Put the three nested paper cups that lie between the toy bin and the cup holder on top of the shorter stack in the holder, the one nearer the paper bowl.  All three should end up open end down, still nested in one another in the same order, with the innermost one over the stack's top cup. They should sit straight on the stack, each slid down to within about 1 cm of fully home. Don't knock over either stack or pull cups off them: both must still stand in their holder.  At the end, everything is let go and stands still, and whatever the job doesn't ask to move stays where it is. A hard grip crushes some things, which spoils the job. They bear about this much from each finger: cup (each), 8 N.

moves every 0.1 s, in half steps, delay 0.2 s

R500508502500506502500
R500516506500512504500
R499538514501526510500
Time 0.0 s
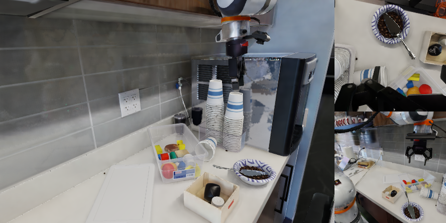C519 R564541422510599490450497413088e609455322

R497556520501538516500
R497570526501548520500
R500578528501554520500
R498578530501558522500
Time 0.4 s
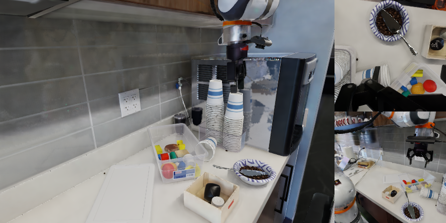C519 R563546424505599490442495419088e608455323

R496578532501558522500
R492576532501558522500
R492576534501558522500
R492574534501560520500
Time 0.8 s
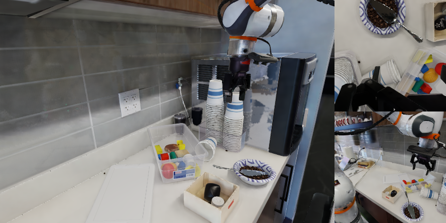C519 R563557429492599491423488437088e607455327

R492574536501560520500
R490574539501558520500
R490572539499558520500
R490572541499558520500
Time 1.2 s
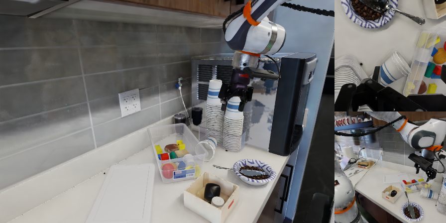C519 R562568434480598495410480460088e604455331

R488572541499558520500
R488572543501558520500
R486574543501558518500
R482574541501558518500
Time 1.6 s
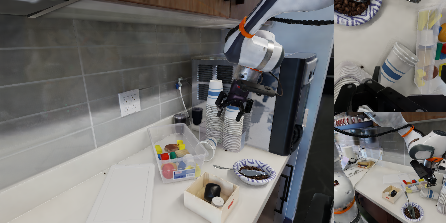C519 R560579439469595502406469486088e599457337

R476572539501556518500
R474572537503552518500
R476566535503546516500
R482552533503536512500
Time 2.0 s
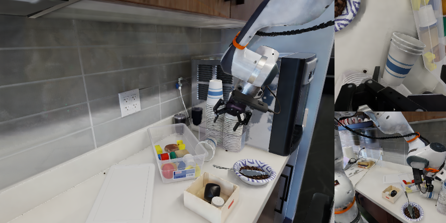C519 R557589445461591513410459515088e593459344

R484542533502528508500
R486532535504524508500
R486526531504522508500
R488522529504518506500
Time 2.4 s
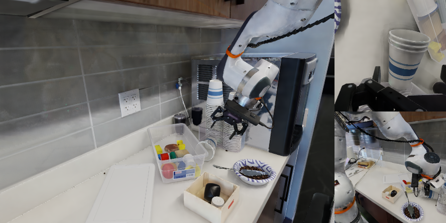C519 R555597447458588520418454532088e587462350

R491520525504516504500
R493514522504512504500
R493514520504510504500
R495514520504512504500
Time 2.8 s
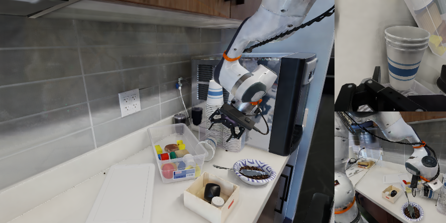C519 R553601449457587525423451540088e584465353

R495514520504512504500
R497510518502508502500
R499506516
R501502514
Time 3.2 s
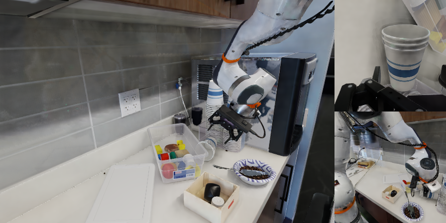C519 R552603450457586528426449544088e583466354

R501500514
R501500512
R501500510
R500502506
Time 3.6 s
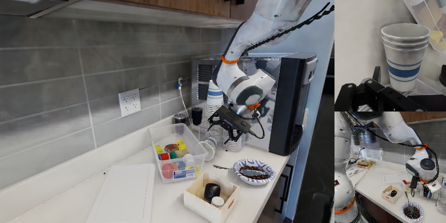C519 R551603451457586528427449545088e582466355

hold
hold
hold
hold
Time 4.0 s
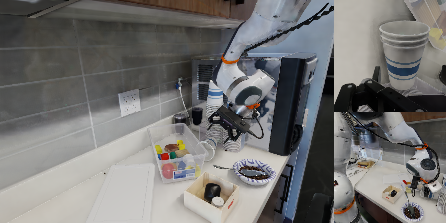C519 R552604452457586529427448545088e582467356

hold
hold
R492512502
R484528505
R473550513500498500500
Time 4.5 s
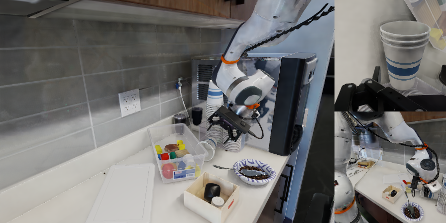C519 R551604452457586529427448545088e582467356

R467566518
R469568522
R473564523
R477554523
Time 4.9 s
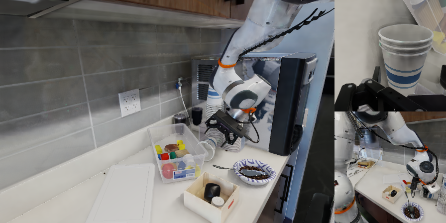C519 R548609453457585529427448544088e579470359

R481542523
R483532521
R487524517
R489518515
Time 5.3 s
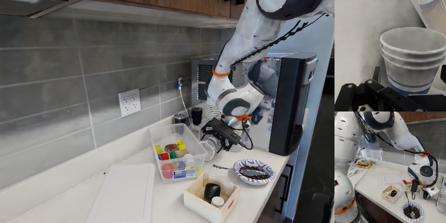C519 R545617455457586528426449544088e574476365

R493512510
R492510508
R492512508
R490514509
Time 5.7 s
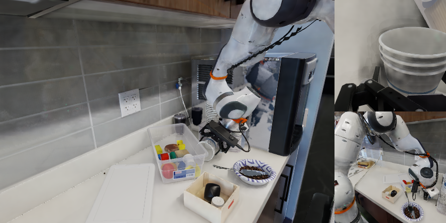C519 R543620457458586529426449544088e572478367

R492510506
R494508506
R496502504
R498500504
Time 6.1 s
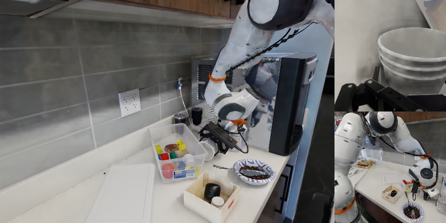C519 R542622457457586529426449544088e572480368

hold
hold
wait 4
R498500498500498502489
R498500498500498502489
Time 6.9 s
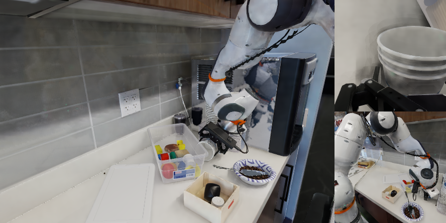C519 R542622458457586529426449544088e571480369

R498500500500500502492
hold
hold
hold
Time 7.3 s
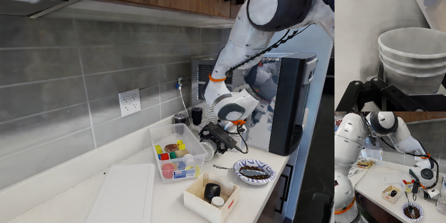C519 R542622458457585529427448544077e571480369

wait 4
R513490483
R524480469
R541460446498498492500
R556440425493498486500
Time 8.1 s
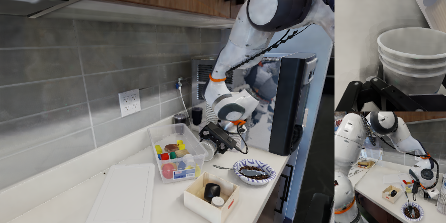C519 R542622458457585529427448544078e572480368

R556420425487494473500
R546412433482496467500
R529420446484498471500
R521426449486500467500
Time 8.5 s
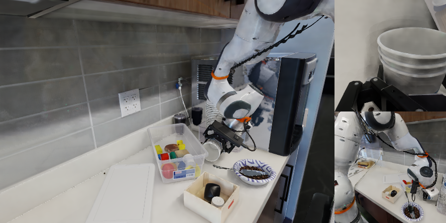C519 R548618452462589525422455543078e574475364

R518446455489502473500
R523444453486502467500
R527436452484500461500
R529426448478498455500
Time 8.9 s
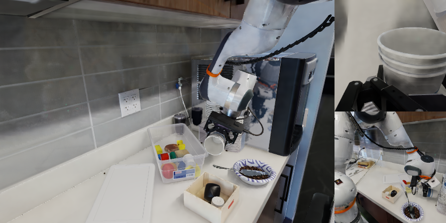C519 R551610449476596517414471543078e576469356

R523428451480500461500
R518436455484502469500
R510456469491504480500
R507472482495506490500
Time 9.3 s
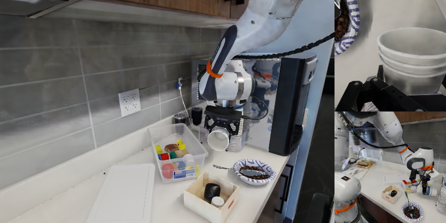C519 R555602444496600507409494541078e576465349

R505482488498506494500
R504486492500506496500
R502486492
R500486492
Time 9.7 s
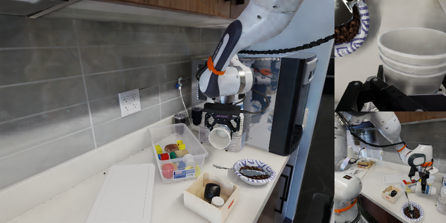C519 R556599442501600504409499541078e577464346

R498486492
R498488492
R500492494
R502496494
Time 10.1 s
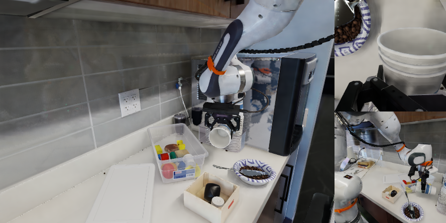C519 R556598441503600505410501543078e577464346

R502502496
R502504496
R500504498
hold
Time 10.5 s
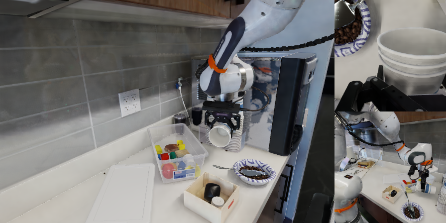C519 R556597441503600505410501544078e578463345

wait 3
R498484502
R498468502
R498428500502498500500
R498392498502500498500
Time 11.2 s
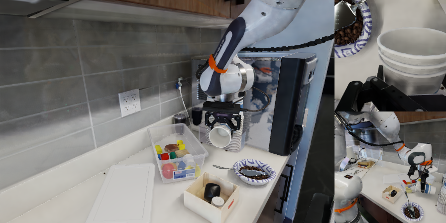C519 R556597441503600505410501543078e580462344

R498376496506498492500
R498372496511498485500
R502388496521498475500
R504404498526498467500
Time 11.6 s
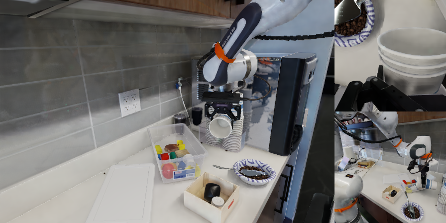C519 R556584441507599508409504542078e588459340

R504416502532498462500
R502424502536498462500
R504426506538498462500
R506426508540498464500
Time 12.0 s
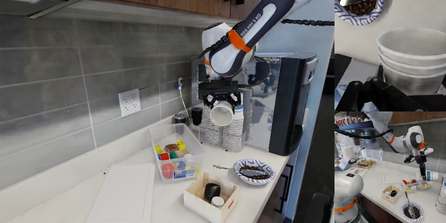C519 R557570442523595522409513540078e599456336

R511426509540498466500
R515428511542498466500
R519430515544498468500
R523432517544498470500
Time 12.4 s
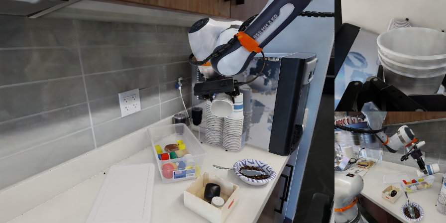C519 R558559444539582542412521542078e603456333

R527438521547498471500
R531440524547500473500
R534448532549500473500
R536454536549500475500
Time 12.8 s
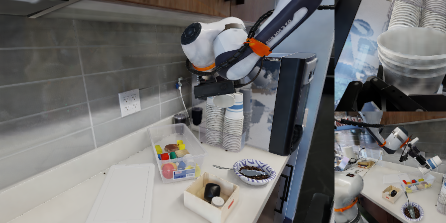C519 R560548447549562561414523546078e604455331

R538462540549498477500
R538470544549498477500
R539480548551498477500
R537488552551500479500
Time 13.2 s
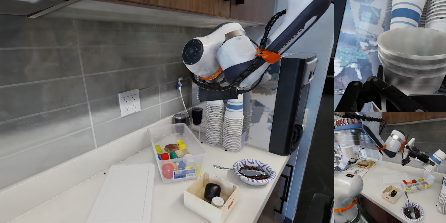C519 R565539453554536576416518551078e603455331

R533496554553498479500
R531500554553498481500
R531506558553498481500
R533510560553498483500
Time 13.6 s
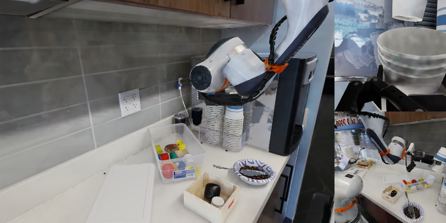C519 R571536459554514583416510553078e599456333

R533514564541500486500
R529514565529500486500
R523510563517502489500
R519506557514502491500
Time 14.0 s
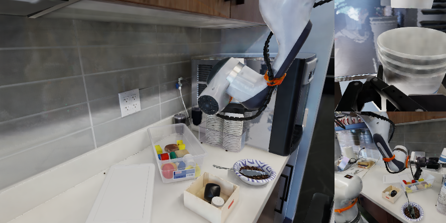C519 R576536465553491585415501553078e588458338

R517504547510502491500
R512506535506502492500
R512508531504502492500
R510508532502502492500
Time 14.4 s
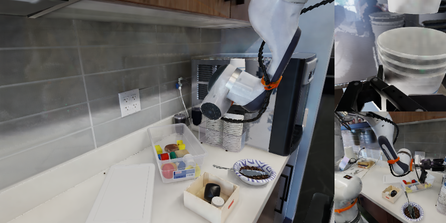C519 R579537471552485584415498553078e582461342

R512510531500502494500
R514510533500502494500
R514514535500502494500
R510514532498502494500
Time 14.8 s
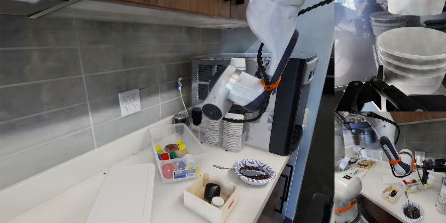C519 R580536473552483584415498553078e580462343

R505516528498502494500
R503516524496502494500
R501516522496502494500
R503514520496502494500
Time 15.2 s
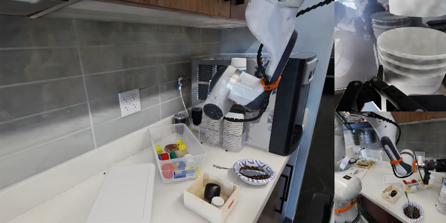C519 R581536475552482583415498553078e580462344

R503514520496502494500
R503512518498502494500
R501508512
R498504506
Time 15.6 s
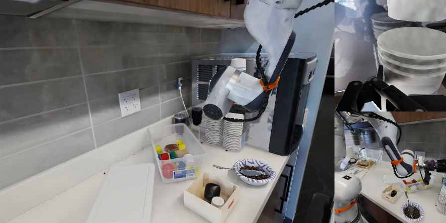C519 R581537476552482583415499553078e578463344

hold
hold
R500498496
R500498496
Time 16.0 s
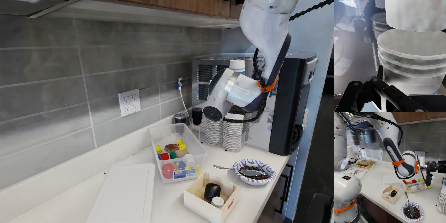C519 R581538478552481583415501553078e576464346

R502498496
R502498496
R502498496
R502498496
R502498496
R502498496
R502498496
R502498496
R502500496
R502502496
R502502496
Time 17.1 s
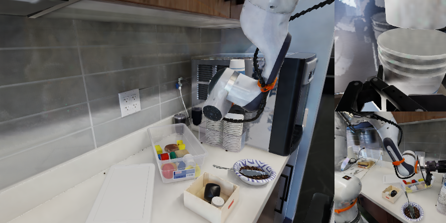C519 R581538478552481583415501553078e576464346

R502504496
R502504496
hold
hold
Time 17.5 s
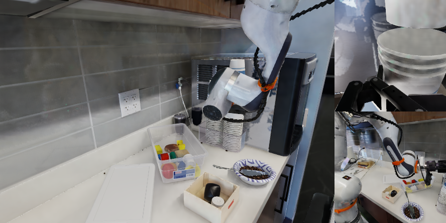C519 R581538477552482583415501553078e577464346

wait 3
R500512502
R500524502
R500554504
R498580506
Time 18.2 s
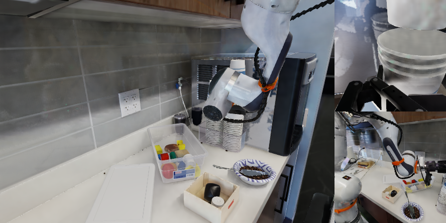C519 R582538477552482583415501553078e577464346

R498596508
R497598510
R495588514506498500500
R493560518508500500500e454546543
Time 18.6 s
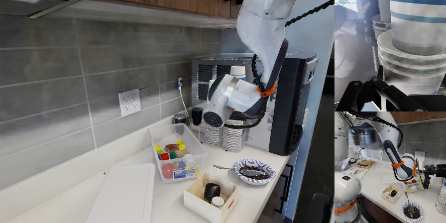C519 R582547476553484583416502554078e573466348

R493546520508500502500e464540540
R497536518508500502500
R501530516508500502500
R499528512510500499500
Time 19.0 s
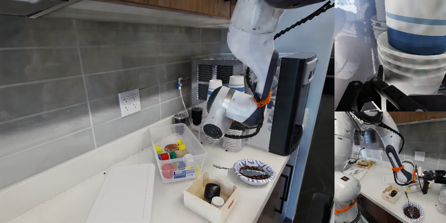C519 R581557476552485584415503553078e568471352

R497528512510500499500
R497524512510500499500e482528529
R497524512510500499500e484528531
R499524512508500502500
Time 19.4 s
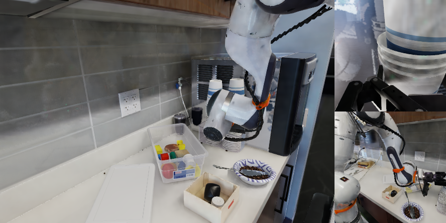C519 R582560476552485584415503553078e567473354

R501524512508500502500
R499520512508500500500
R497516510508500500500
R497512510508500500500
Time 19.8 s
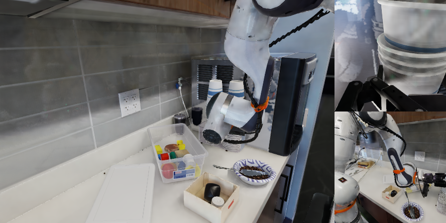C519 R582562476553485584416503554078e567474357

R499510510508500500500
R499508510508500500500
R501508510508500500500
R498510508508500500500
